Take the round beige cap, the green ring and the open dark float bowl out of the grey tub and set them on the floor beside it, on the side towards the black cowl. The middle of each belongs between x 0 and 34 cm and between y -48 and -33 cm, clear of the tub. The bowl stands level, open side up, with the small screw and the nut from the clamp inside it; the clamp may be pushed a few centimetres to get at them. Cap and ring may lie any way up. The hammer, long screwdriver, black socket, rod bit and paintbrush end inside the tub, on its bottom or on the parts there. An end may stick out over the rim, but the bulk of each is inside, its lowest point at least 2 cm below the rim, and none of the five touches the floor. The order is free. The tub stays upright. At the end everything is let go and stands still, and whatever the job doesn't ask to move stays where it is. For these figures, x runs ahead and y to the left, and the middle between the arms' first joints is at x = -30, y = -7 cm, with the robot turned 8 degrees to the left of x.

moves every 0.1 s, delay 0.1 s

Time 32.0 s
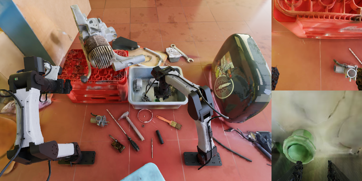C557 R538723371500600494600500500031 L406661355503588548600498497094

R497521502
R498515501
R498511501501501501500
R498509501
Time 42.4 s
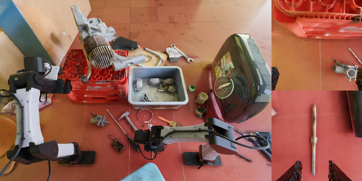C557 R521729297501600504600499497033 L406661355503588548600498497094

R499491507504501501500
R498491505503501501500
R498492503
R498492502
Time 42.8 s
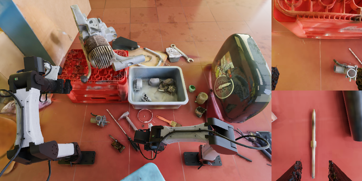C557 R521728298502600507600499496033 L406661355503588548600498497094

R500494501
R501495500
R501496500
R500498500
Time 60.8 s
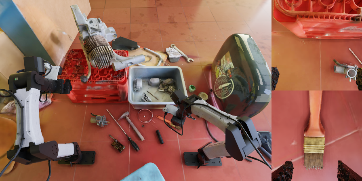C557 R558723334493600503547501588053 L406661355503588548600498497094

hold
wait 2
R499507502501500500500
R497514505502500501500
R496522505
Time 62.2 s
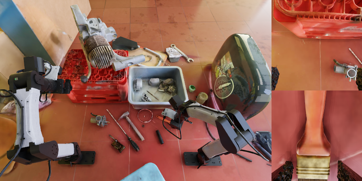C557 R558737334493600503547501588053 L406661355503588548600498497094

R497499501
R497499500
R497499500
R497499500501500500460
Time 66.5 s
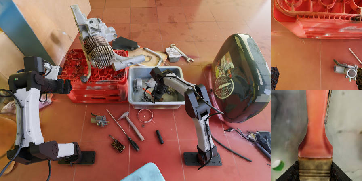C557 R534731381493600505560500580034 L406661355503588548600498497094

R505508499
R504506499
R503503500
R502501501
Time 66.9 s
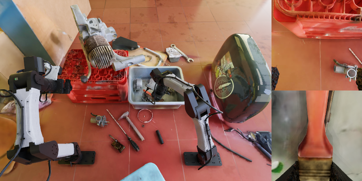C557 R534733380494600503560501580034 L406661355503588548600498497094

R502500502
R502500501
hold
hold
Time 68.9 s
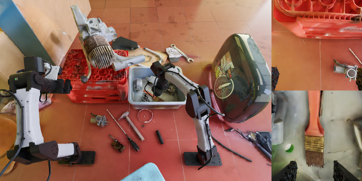C557 R535717380494600502566502575044 L406661355503588548600498498094

R504427433503517501500
R503443422503518500500
R507466415501520499500
R507479416501521499500
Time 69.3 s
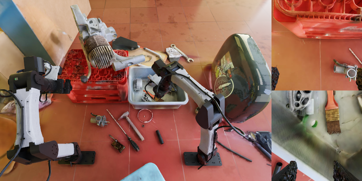C557 R534697361492599506577502564044 L406661355503588548600498498094

R507489418503523500500
R504492423505523502500
R500502430507523504500
R497511436508522506500
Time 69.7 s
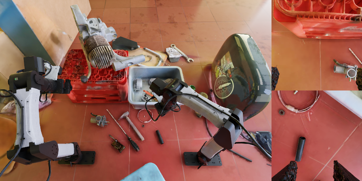C557 R534696332496600504586501551044 L406661355503588548600498498094

R494531449508520506500
R492544460507518507500
R492550480507515506500
R491548494507512506500
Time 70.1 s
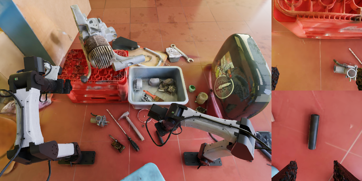C557 R535710312498600506592500538044 L406661355503588548600498498094

R491533504507509506500
R494524506506505504500
R494512506505502503500
R496505505505500501500
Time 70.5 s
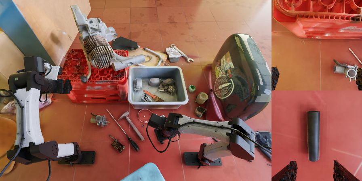C557 R535722310497600508596501530044 L406661355503588548600498498094

R497499505505500501500
R499498504504500500500
R500498503504499500500
R500498502504499500500
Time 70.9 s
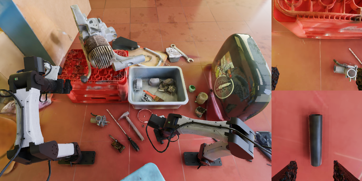C557 R534723311496600509596502529044 L406661355503588548600498498094

R500498502503499500500
R501498501
R501498501
hold
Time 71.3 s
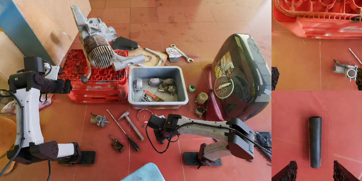C557 R534723311496599511596500529044 L406661355503588548600498498094

hold
hold
hold
hold
hold
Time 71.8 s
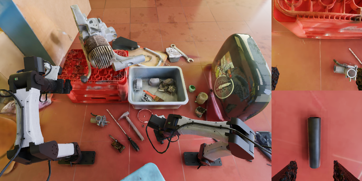C557 R534723312496599512596500529044 L406661355503588548600498498094

hold
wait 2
R497507501500500501500
R494514503501500502500
R493523503
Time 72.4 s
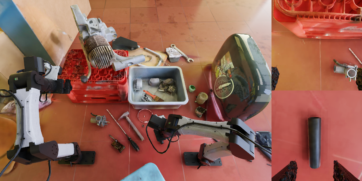C557 R534724312495599512596501529044 L406661355503588548600498498094

R492529504
R493531504
R494529504500499500500
R495522504
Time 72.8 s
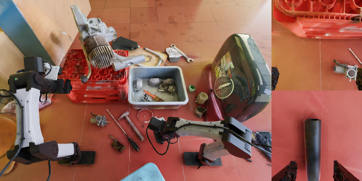C557 R534731312496599512596501529044 L406661355503588548600498498094

R496518504500500500500
R497512503
R499509502499500498500
R500507502
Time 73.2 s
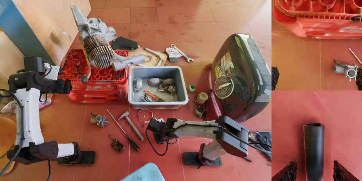C557 R534735312495599513596501529044 L406661355503588548600498498094

R501506501
R500506502
R500505502
R499504502499500499460
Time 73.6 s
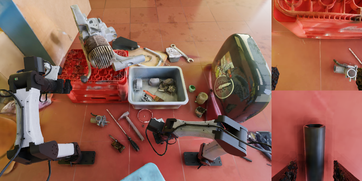C557 R534736312496599512596501529044 L406661355503588548600498498094

R499501501500499500460
R498500501500499501478
R498500501500499501481
R499500501500500500481
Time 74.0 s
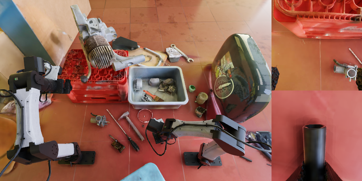C557 R534737312497599512596500530020 L406661355503588548600498498094

R499500500500500500481
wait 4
R504491498499500498490
R509483496498500496490
R510462496497497495490
R511444495497495495490
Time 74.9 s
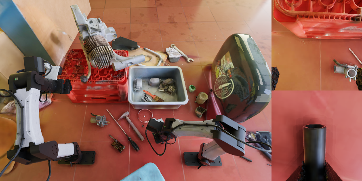C557 R534735312498599511595498530020 L406661355503588548600498498094

R510424497498490497490
R512414497497486498490
R516416510497481498490
R520423521497478498490
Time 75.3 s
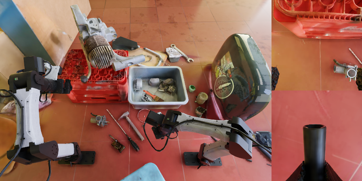C557 R531714315495599512592500539020 L406661355503588548600498498094

R525445541497476497490
R526463554498474498490
R527484562497473497490
R524495564496471497490
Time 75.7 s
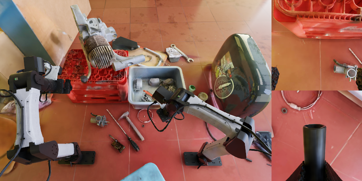C557 R537696333492599513585500552020 L406661355503588548600498498094

R520496564496471499490
R517494565497471501490
R515496567499472503490
R514500569500473504490
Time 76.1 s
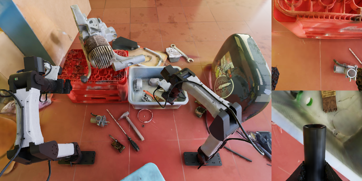C557 R546697359494599509573498568020 L406661355503588548600498498094

R510519563502476504490
R506535557503478504490
R500554535503481504490
R494563525504484505490
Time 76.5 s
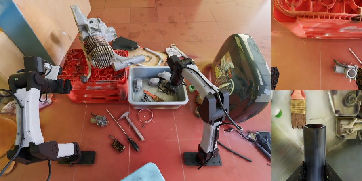C557 R553706379493599507559499581020 L406661355503588548600498498094

R492562511503489505490
R493558504502494505490
R493544503501497505490
R493531503502499505490
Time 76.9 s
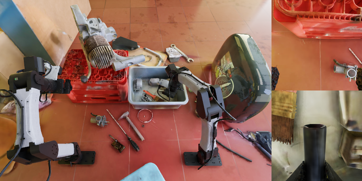C557 R553727380493600504550500586020 L406661355503588548600498498094

R493518503502499505490
R495512500500499504490
R495507498499499504490
R496505496499500504490
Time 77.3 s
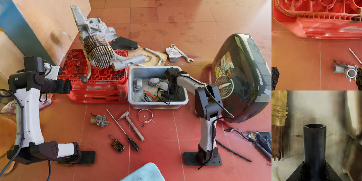C557 R553734381492599506550499587020 L406661355503588548600498498094

R496503496499500504490
R496502495498500503490
R496500496498500503490
R496500496499500503490
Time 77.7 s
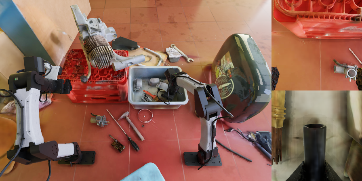C557 R553735381491599506550499587020 L406661355503588548600498498094

R497500497499500503490
R498500497
R499499498
hold
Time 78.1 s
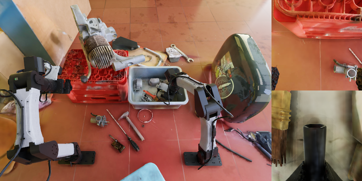C557 R552735381489599505549501587020 L406661355503588548600498498094

hold
R501497501
R500497501
R500497501
R500497501
R500497501
R500497501
R500497501501500500514
R500497501501500500510
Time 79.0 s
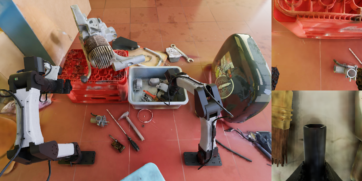C557 R552735380489599504549502587020 L406661355503588548600498498094

R500497501501500500508
R500497501
R500497501
R500498501
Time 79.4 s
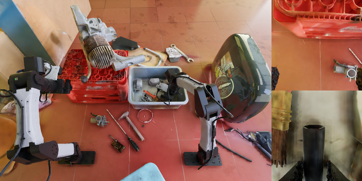C557 R552735381489599505549501587030 L406661355503588548600497498094

R502490497498500499500
R503483492496500499500
R504462491496501498500
R504444491496502498500
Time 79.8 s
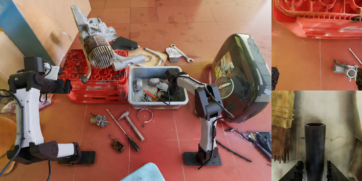C557 R552733380489599504549502587030 L406661355503588548600497498094

R498427489497505499500
R493421482497509498500
R480431467496512498500
R468442455495514497500
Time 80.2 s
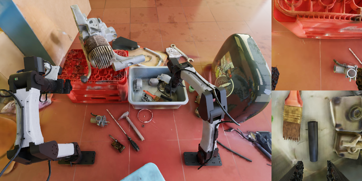C557 R550710382487599509554499584030 L406661355503588548600497498094

R454461443495514497504
R449473441496516497500
R449486440497518497505
R450494441498519497500
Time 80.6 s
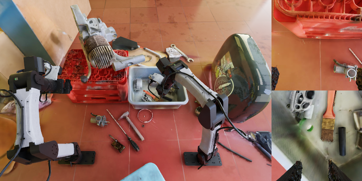C557 R533696366485598510560502580033 L406661355503588548600497498094

R450502442498520497500
R450508443499520497500
R448516448500520498505
R445524453501519499505
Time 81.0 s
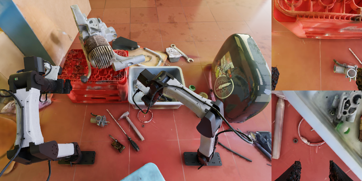C557 R513694347485598509569504572036 L406661355503588548600497498094

R446542463502517499500
R446560473502516499500
R460575487501513497500
R471578497502511496500
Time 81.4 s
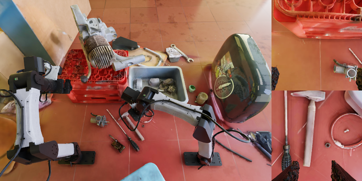C557 R497702332485598510576505565039 L406661355503588548600497498094

R484564504502508496500
R491550506503506496500
R494533504503503496500
R496524502503502496500
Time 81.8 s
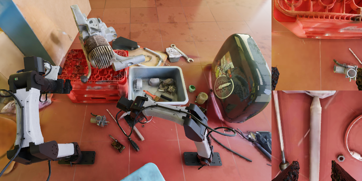C557 R493718331487599510581504559039 L406661355503588548600497498094

R497520501503501496500
R499520500502501495500
R501521500502500494500
R501521499502500494500
